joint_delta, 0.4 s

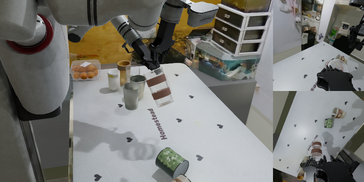R joints 83 85 -88 -58 -103 -123 287, 344 -92 336, -13 23 -97, -85 -53 -2, 20. L joints -23 -109 95 115 127 72 -176, 378 7 249, 45 -67 -59, -74 -65 18, 5. Camera 122 -790 634, 19 85 -49, 98 -21 0

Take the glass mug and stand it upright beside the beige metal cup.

R500500500500500500500502 L469609429566409633423495
